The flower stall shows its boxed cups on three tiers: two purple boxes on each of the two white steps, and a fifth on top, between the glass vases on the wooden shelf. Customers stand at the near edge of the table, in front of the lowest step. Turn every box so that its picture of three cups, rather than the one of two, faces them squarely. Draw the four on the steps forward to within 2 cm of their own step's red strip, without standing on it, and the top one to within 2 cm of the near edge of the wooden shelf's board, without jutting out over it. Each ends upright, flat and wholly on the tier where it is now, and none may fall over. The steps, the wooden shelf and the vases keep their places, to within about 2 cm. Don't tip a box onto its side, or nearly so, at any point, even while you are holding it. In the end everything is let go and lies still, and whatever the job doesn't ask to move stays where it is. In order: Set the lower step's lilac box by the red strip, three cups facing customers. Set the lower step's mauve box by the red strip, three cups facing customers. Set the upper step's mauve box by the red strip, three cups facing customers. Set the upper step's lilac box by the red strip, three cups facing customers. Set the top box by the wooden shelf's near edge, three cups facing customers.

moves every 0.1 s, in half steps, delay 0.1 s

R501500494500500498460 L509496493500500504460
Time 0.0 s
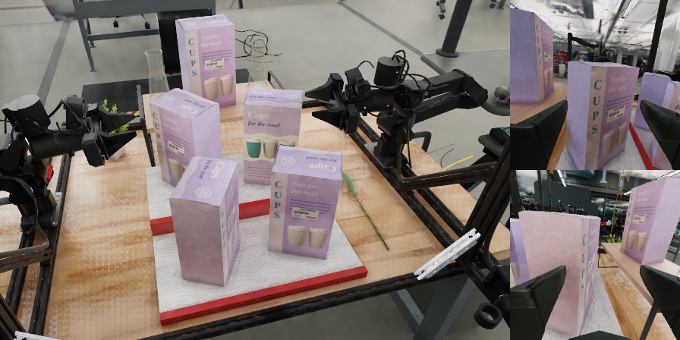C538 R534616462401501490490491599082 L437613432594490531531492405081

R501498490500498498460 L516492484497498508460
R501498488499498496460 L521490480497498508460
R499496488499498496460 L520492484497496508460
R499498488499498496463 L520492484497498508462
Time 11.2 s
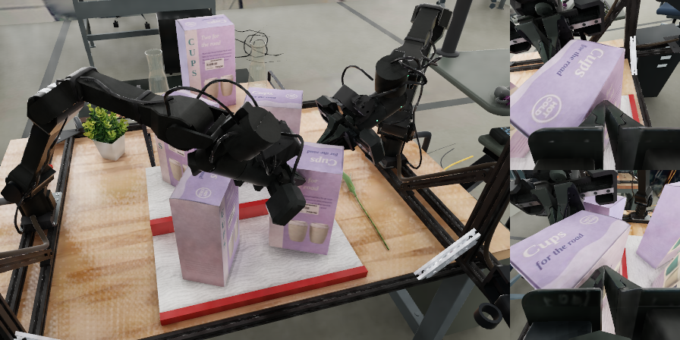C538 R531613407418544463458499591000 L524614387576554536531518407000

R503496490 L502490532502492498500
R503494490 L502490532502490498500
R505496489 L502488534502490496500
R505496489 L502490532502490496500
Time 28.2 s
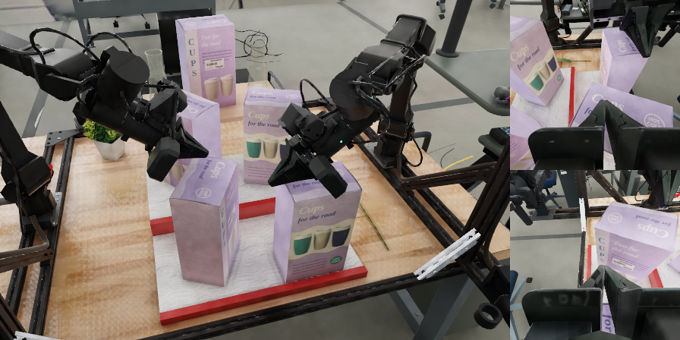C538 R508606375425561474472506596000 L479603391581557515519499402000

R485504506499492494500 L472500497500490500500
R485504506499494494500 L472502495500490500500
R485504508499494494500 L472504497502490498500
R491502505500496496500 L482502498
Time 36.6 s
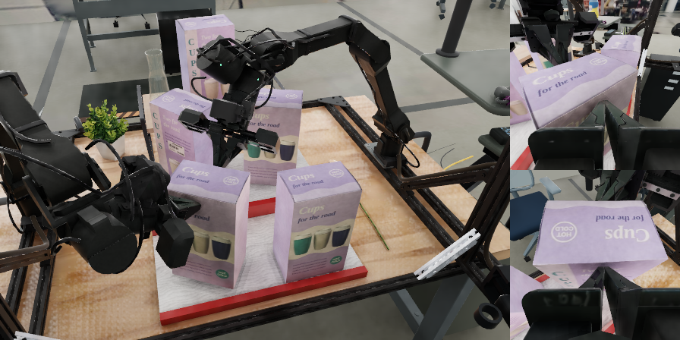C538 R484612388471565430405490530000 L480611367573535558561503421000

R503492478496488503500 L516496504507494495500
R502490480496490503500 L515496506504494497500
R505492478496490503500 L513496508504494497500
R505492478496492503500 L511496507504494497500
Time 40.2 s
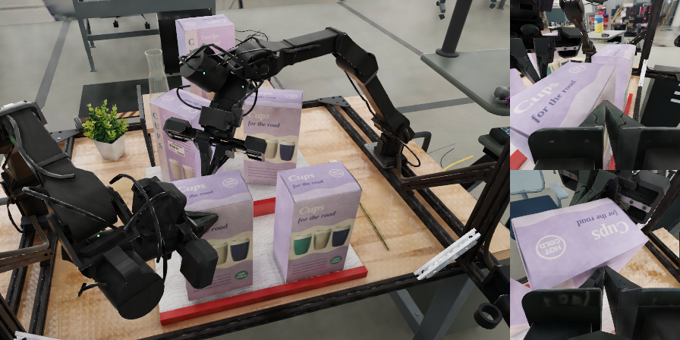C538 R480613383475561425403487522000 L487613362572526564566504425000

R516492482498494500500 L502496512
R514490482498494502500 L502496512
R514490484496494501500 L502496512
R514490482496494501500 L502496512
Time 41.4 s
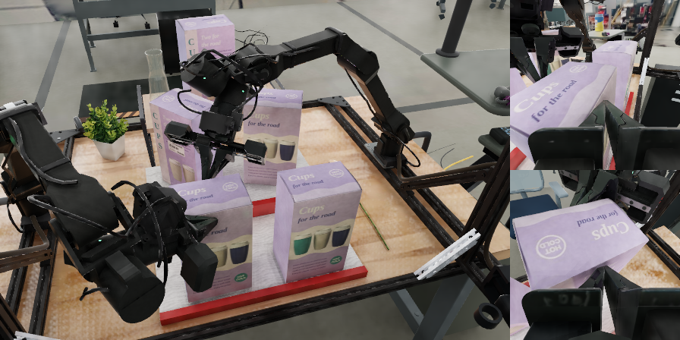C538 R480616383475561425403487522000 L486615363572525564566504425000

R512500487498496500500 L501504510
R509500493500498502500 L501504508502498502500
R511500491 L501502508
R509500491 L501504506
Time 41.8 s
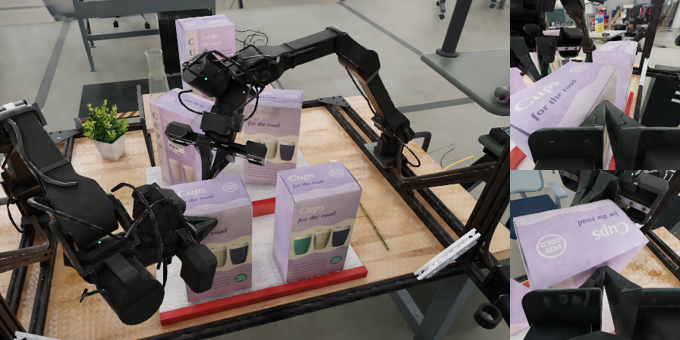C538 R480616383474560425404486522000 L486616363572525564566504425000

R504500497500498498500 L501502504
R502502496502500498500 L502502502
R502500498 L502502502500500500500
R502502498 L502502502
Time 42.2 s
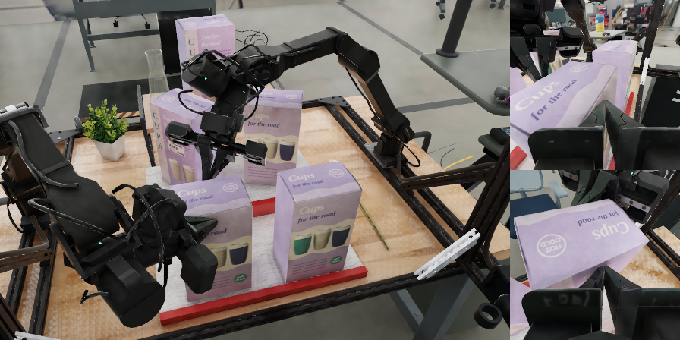C538 R480616384474561425403486522000 L486616362572525565566504425000

R502500500500500500500 L502502502
R502502502 L502502498
R500502504 L502502496
R497500506 L503502494
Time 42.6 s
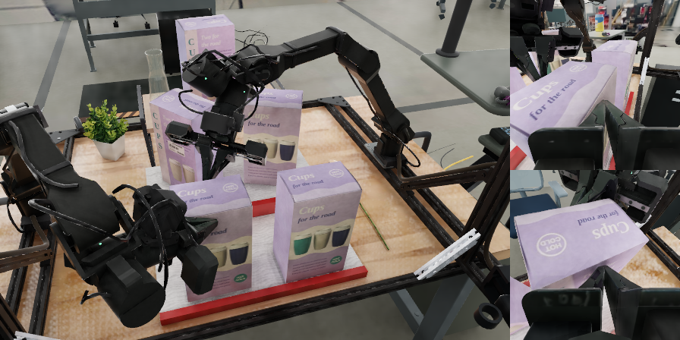C538 R480616384474561425403486522000 L487616362572525565566505425000

R497500508502502500500 L500500496
R499500506
R499500508 L501500494
R499498508 L503500492
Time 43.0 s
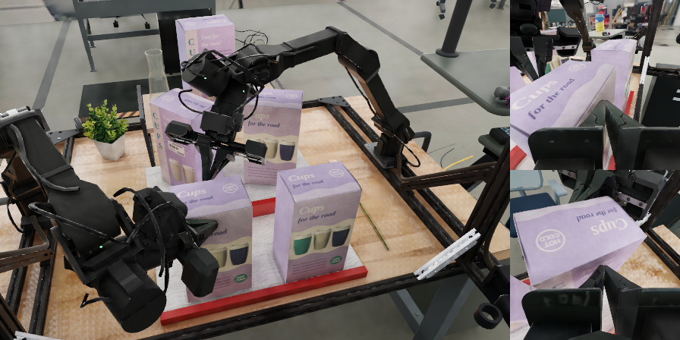C538 R480616385474561425403486522000 L487616361572525565566505425000

R499500510 L503498490
R499498510 L503498490
R499500506 L501498494
hold
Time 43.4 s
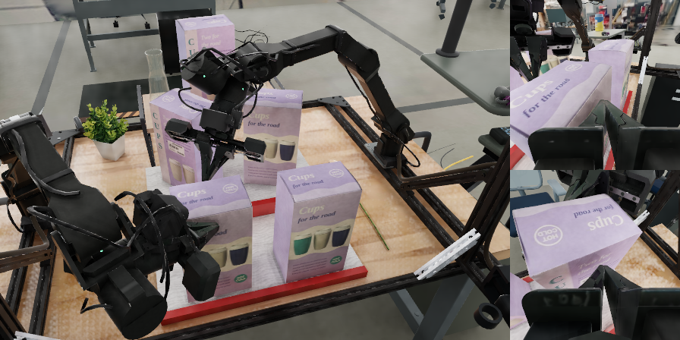C538 R479616387474561425404486522000 L487616360572525565566505425000

hold
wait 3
R501490506 L504488499498500502500
R503482510500498500500 L506476497
R504476513 L506472497
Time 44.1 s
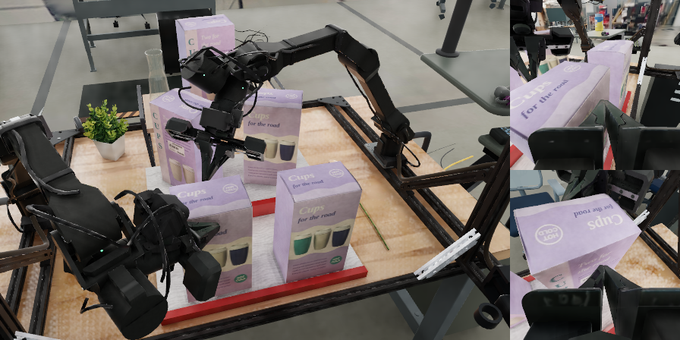C538 R479615387475561425403487522000 L488614359571526565566504425000

R508478517504498502500 L508476501500502504500
R512482520 L512476501497504506500
R508488513 L508482503
R508488513502498502500 L507482505500502504500
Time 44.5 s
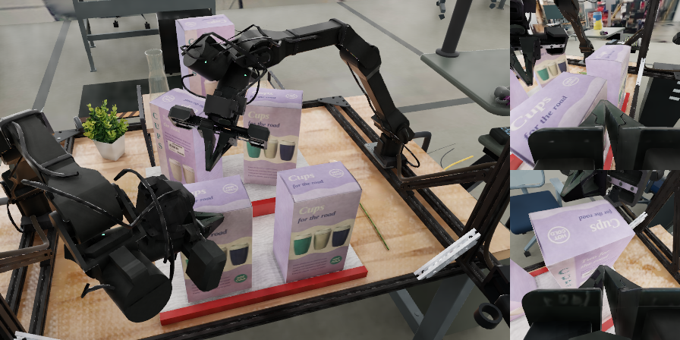C538 R481611391474562426403485520000 L490609360572529564565506424000

R512486518504498500500 L509480505500502504500
R510490515 L507484505
R510490515 L507486509498502504500
R510488519502500502500 L509484511
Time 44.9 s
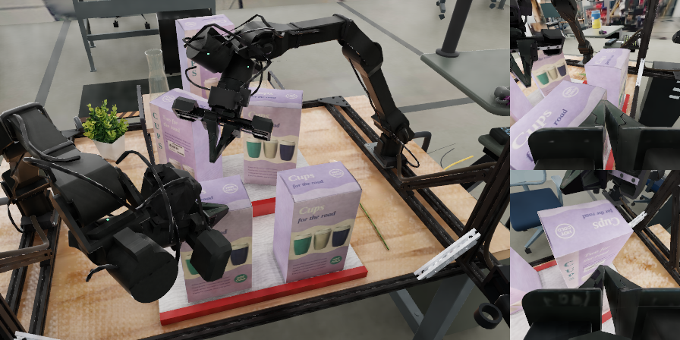C538 R483609394475564427403484519000 L491607361571531563564506424000

R508492513 L507490509
R508492515 L507490511500500502500
R510490519 L506488513
R508492515 L505490511
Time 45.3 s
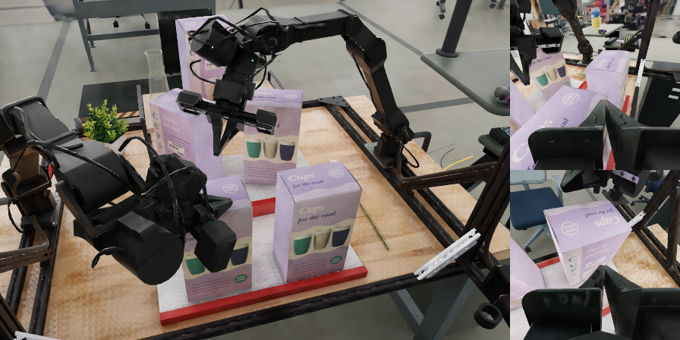C538 R484607397475564427403484520000 L493604363571532563564507424000

R508490517 L505494511498500502500
R512490520 L506494515
R508492513 L504494513
R508492515502500500500 L506494515500498502500
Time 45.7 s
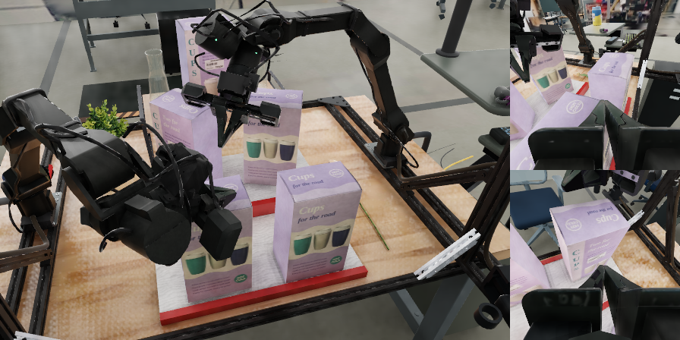C538 R486605401474564427403483520000 L494603366570533563565507424000

R512492520 L506492517
R513488524500502498500 L509492523498498502500
R511492526 L509494523498498502500
R513492526498502500500 L507496525498496502500
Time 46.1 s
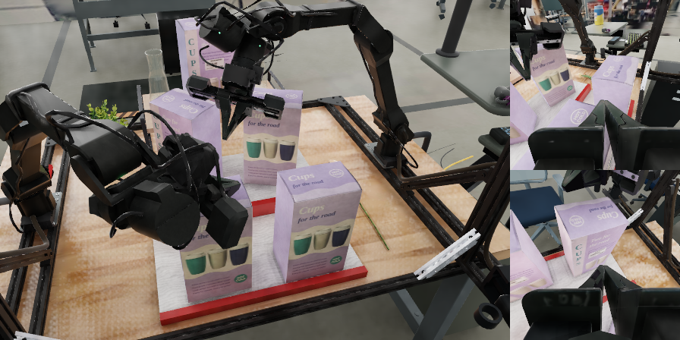C538 R488603405474564428403484520000 L496602370569535563566506425000

R513492526 L505496523
R511492526498502498500 L507496525498496500500
R511492526 L507496525
R513492526498504500500 L507498525498496500500
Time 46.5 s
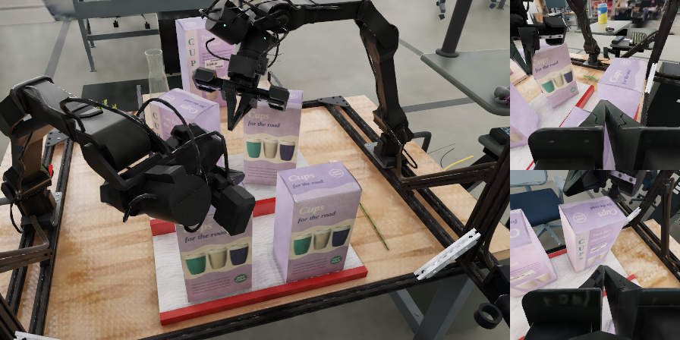C538 R491601410474564427403485522000 L497601375567536565568505427000

R513492526 L507500523498496500500
R513492526498504498500 L507498525498494500500
R511492526 L505498525
R511494526498502498500 L507498525498496498500
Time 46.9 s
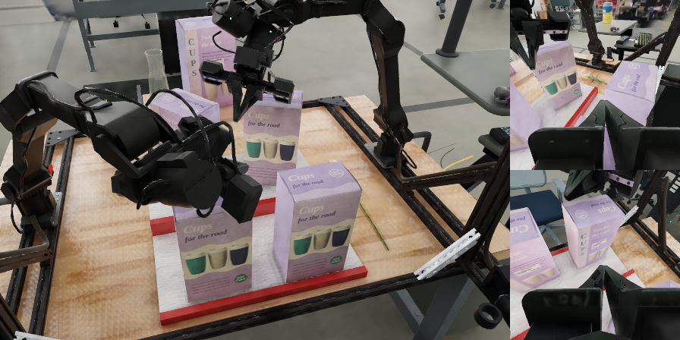C538 R493599415473563427404487524000 L499600381565537567570505429000

R513494526 L507500523498496498500
R513494526498502500500 L507500525498496500500
R513494526498504500500 L505500523498496500500
R511494526 L505500525498496500500
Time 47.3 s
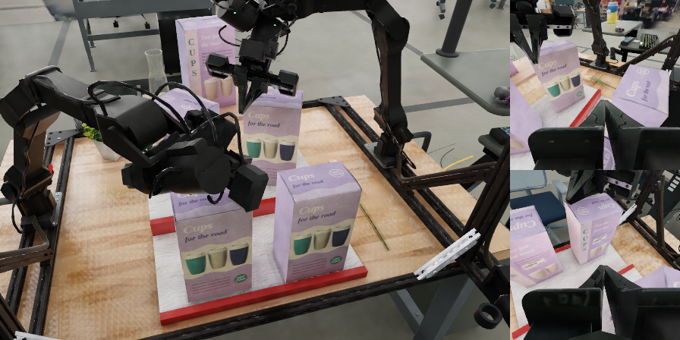C538 R496598420472562427404487526000 L500600386563537568572503431000

R511494524498502500500 L505500525498496500500
R511494526496502498500 L507498523498496500500
R513496526 L507500523500496502500
R511494526498504498500 L507500523500496500500
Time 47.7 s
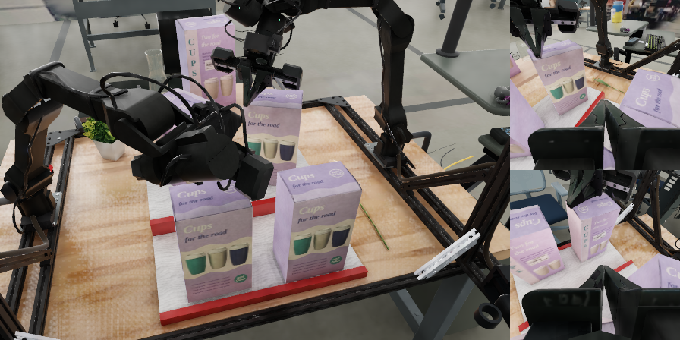C538 R498597426471561426405489528000 L501600391561538570575502433000

R511496526 L505500523498496500500
R511496526 L505500523
R513496526498502500500 L505498523498496500500
R513496526 L505500523
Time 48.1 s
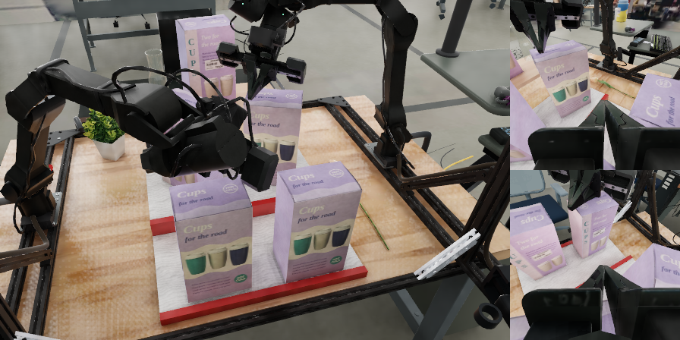C538 R500596431470561426405489529000 L503600396559538571576502435000

R511496526498502500500 L505500523500496500500
R511496528498502500500 L507502525498496500500
R511498528498502498500 L507498525498496500500
R511498526498502498500 L507500523498496500500
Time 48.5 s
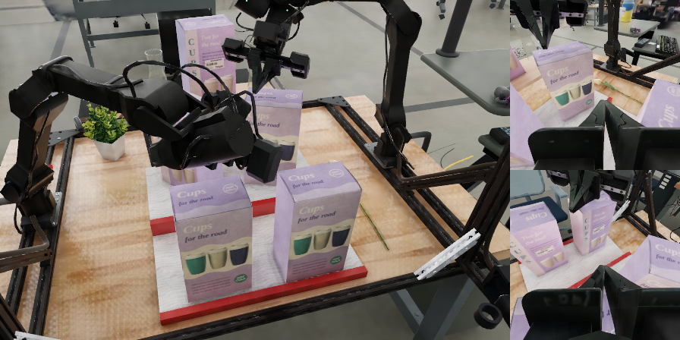C538 R502595436470560426405491531000 L504601401557539572578500438000

R511498526498504498500 L505500523498496500500
R513498526 L505500525498496502500
R511498528498502500500 L507500525
R511498526 L507500525500496500500
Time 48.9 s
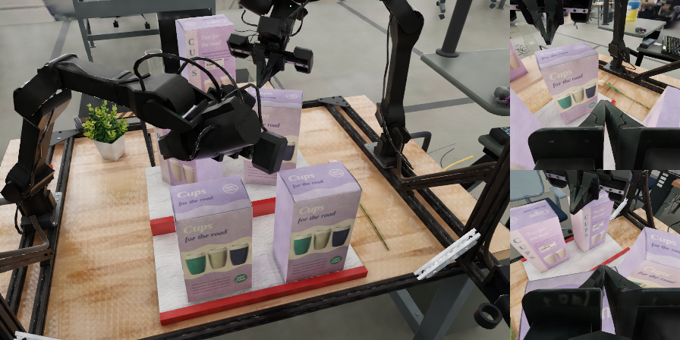C538 R504594441469559426406492533000 L505601406555540573580500440000

R511500526496502500500 L505502525500496502500
R513500526 L505500525498496502500
R513502528498502498500 L507500527
R511502526498502498500 L507500525498496500500
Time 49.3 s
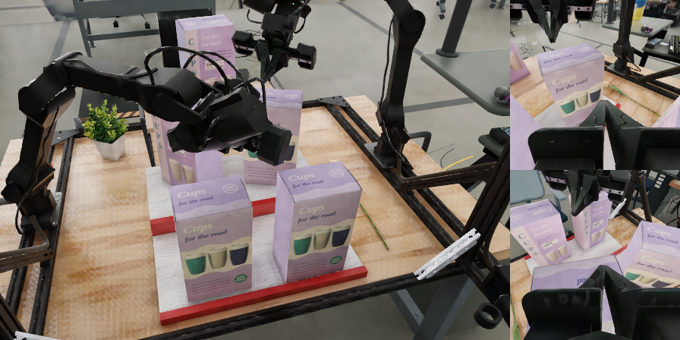C538 R507594447468558425406493534000 L506601411552541575582500443000

R511502524 L505500527498496502500
R511502526498502500500 L505500527
R511504524498502498500 L507502527498496502500
R511506524 L507502525
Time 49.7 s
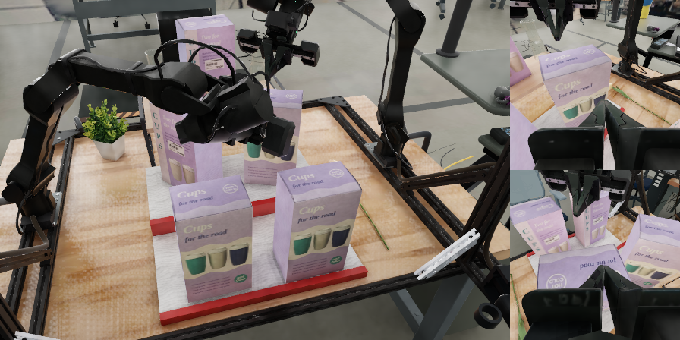C538 R509595452468557425407494536000 L508601417550543575583500445000

R511506524498502498500 L505498525498496502500
R506504515 L504500517
R507504511498502500500 L504498515
R507506511 L504502515500498500500
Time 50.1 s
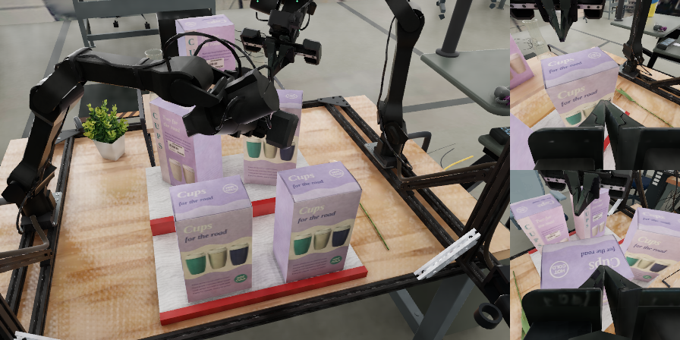C538 R511596455468557424407496536000 L508601421548544576585500447000

R506506513 L504502517
R506506513498502500500 L504500515498498500500
R507508509 L504500515498498502500
R505508509 L504500513
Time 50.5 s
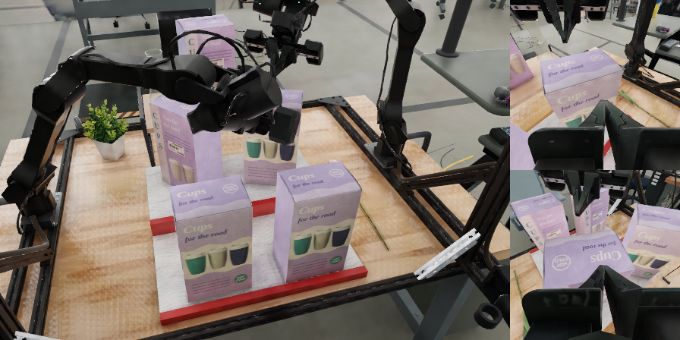C538 R512597458467556424408497538000 L509601424547545576586499448000

R503506508 L502500512
R505506507498500500500 L503502510500498500500
R505506505 L503502508
R503508504 L503500508
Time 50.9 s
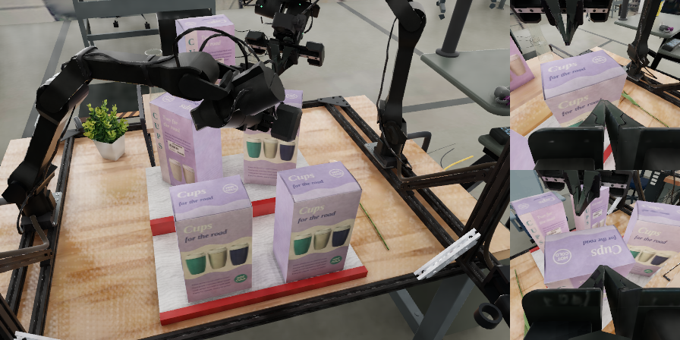C538 R513598459467555423408497538000 L510602426546545577586500449000

R503506504500502500500 L501498510498498500500
R503506504 L503500508
R501504504 L501500508
R503506504498500498500 L501502506
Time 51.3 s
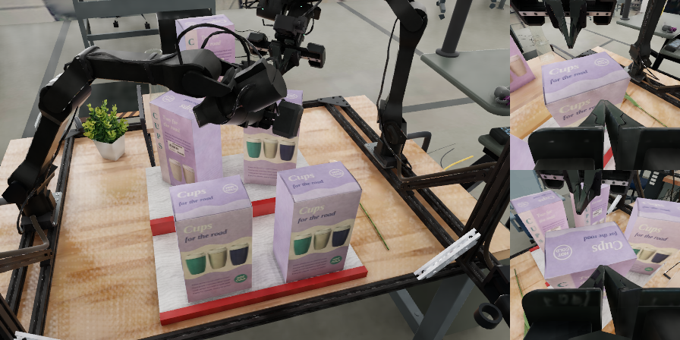C538 R513599460466555424408497539000 L510602428545546577587499450000

R503508504 L503500506500498502500
R504508502 L503498508
R501508504 L501500508
R501508504498502500500 L503500510
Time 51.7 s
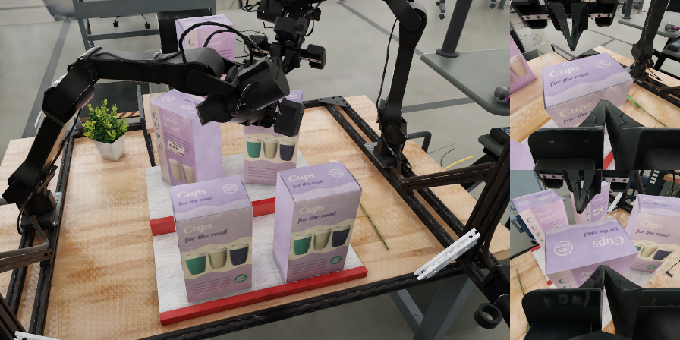C538 R514601461467555423408499539000 L510602430543546577587500451000

R503506504 L503500508498498500500
R502502502 L501498504
hold
hold
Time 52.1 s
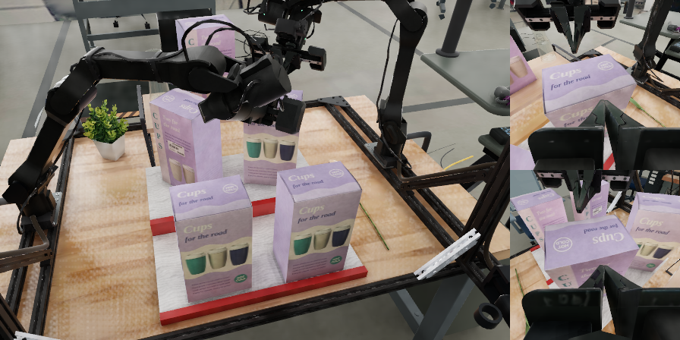C538 R514602461466554423408499540000 L511602431543547577588500452000

hold
R500512498 L500512498
R500522498 L500524500
R499528494 L501532504500502500500
R497528492 L503526506
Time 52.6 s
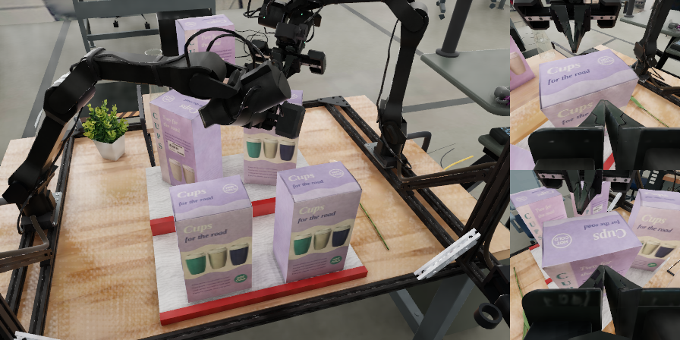C538 R514605461466554423408498539000 L511606431543547577588499452000

R498524488 L502522512
R498520486 L502518516
R497512490 L501510510
R499504490498500500500 L501502512
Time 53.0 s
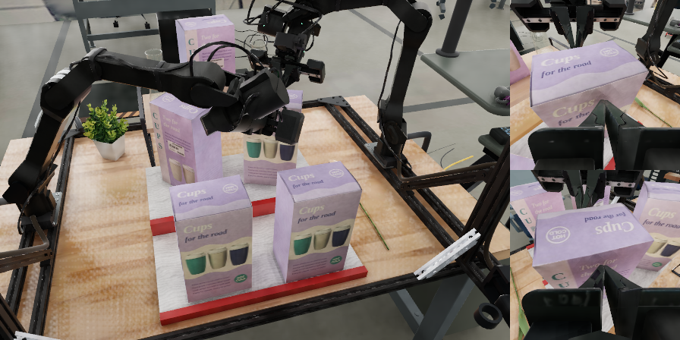C538 R514609458466554423408499539000 L511609434543547577587499452000

R499500488 L500500516
R499500488 L500500514
R499498490496498500500 L498500514502496500500
R501496490 L496498518504494500500
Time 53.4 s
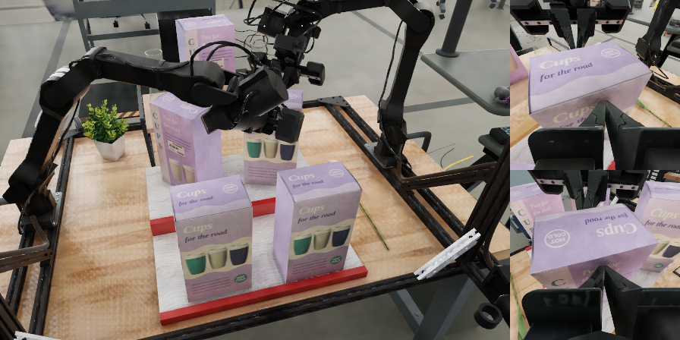C538 R514609457465554423408499540000 L512609435544547576587499451000

R501496490496496501500 L496496518502494500500
R501494488 L493496521502494500500
R501494488496496501500 L493496523504494500500
R503484488494496501500 L493484521504494499500
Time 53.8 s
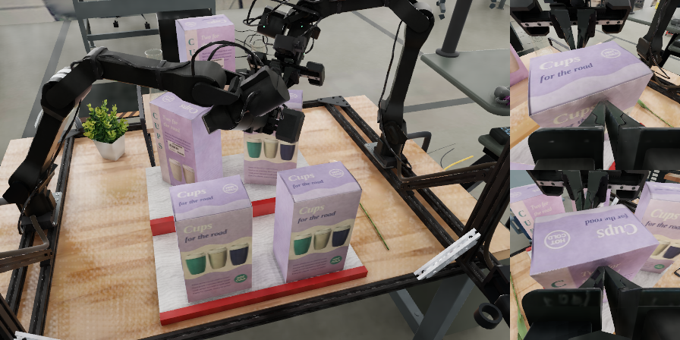C538 R514609457466553423408499540000 L512609435544547577587499451000

R503474490 L494474519502494498500
R501470490 L494470519502494498500
R501472490 L494470519502494498500
R503484490 L494482519
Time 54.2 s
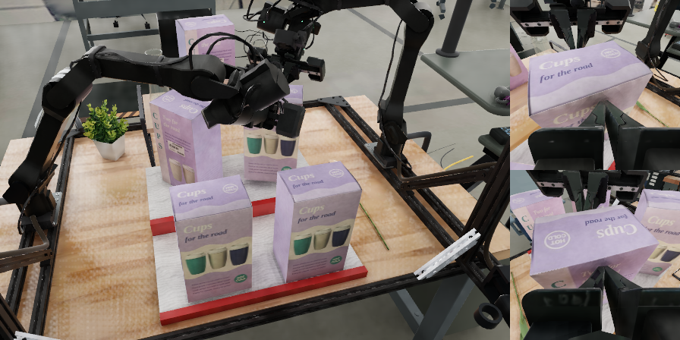C538 R513605457466553422408499540000 L512605435544547577587499451000

R503490490 L493488521
R503496490 L494494519
R503496492 L496494520
R503496492 L495496522
R501496490 L493494521502494498500
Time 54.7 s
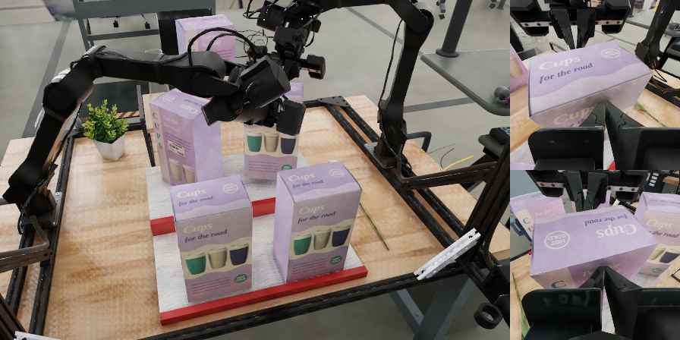C538 R514605457466552422408499540000 L512605435544547577587499451000

R501496490 L494494519
R503494490 L494492519
R503494490 L496494520
R503496492 L494492519
R501494492 L494494519
R501496490 L494494519
R501496490 L494494519
R503496490 L494494519
R503494490 L496494520
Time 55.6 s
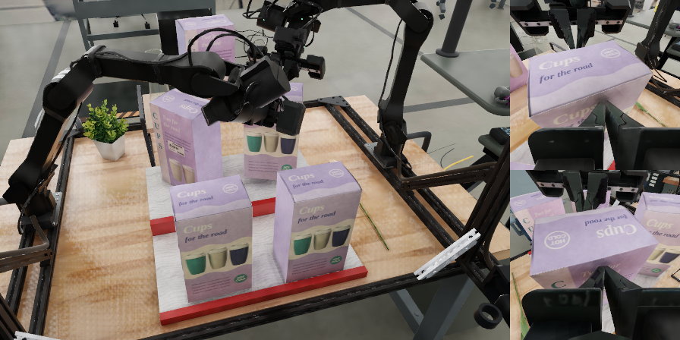C538 R513605457466552422408499539000 L512605435544547577587499451000

R503494490 L496492520
R502492484 L498490514504494499500
R501490478 L501488508504494497500
R501490478 L503488508502494496500
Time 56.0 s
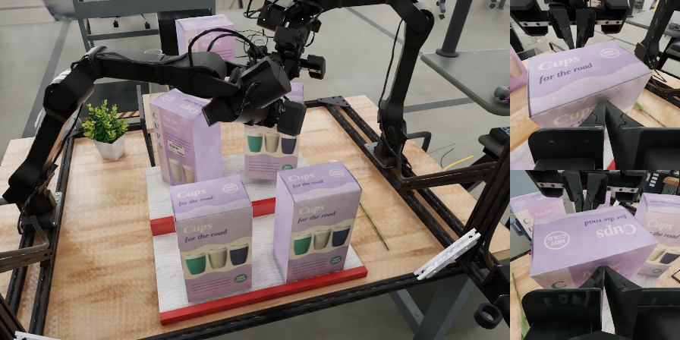C538 R513604455466552422408499539000 L512605434544546577587499451000

R501492478496496500500 L503488510503494494500
R503494478496494500500 L503490510505492495500
R503494478496494500500 L503490508505492495500
R500492480496496501500 L501490512505492495500
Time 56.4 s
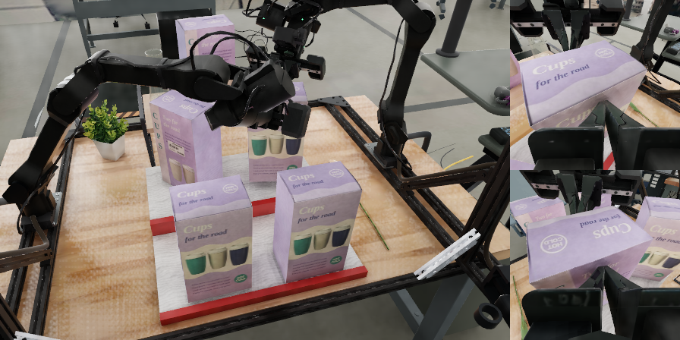C538 R513604453467552421408499538000 L514604431545544578587497452000

R502494484 L498488516503494494500
R504496484 L498492518503494494500
R504496482 L500492516505494495500
R504496480496496500500 L500492514505494495500
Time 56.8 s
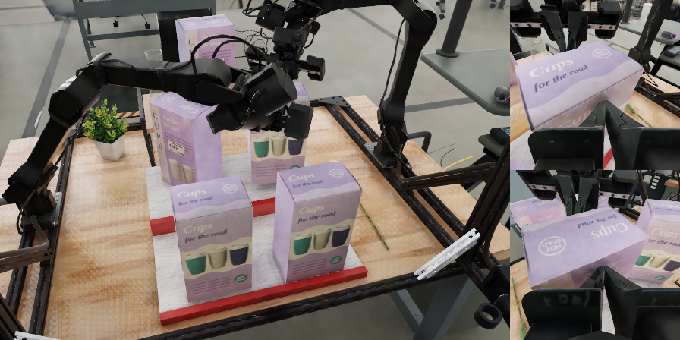C538 R513603451466552421408499539000 L516604430546543578587494452000

R502496482496494500500 L498492514505494493500
R502496482496494500500 L498494514505494493500
R504494484 L498494516505494495500
R504496482 L498494518505494495500
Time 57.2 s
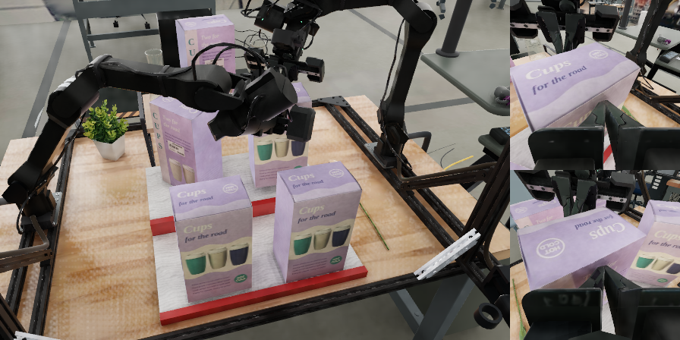C538 R512604450467551421407499538000 L517604428548539579587491452000

R504498482 L498494516505496493500
R504500480 L498496516505496493500
R504500480 L498494516505494493500
R502500480496494501500 L498496514505494493500
